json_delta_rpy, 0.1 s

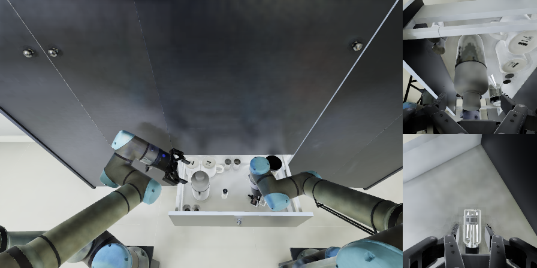R 287 -195 20, -9 -17 -98, -87 49 0, 45. L 326 143 235, -6 -73 -68, 100 -9 0, 87. Camera -50 59 977, 62 3 -78, 1 -100 -3

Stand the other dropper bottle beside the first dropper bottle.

{"right": {"position": {"x": -0.7, "y": -0.5, "z": 0.6}, "rotation": {"roll": -2.6, "pitch": 1.6, "yaw": -0.1}}, "left": {"grip": 1.00}}
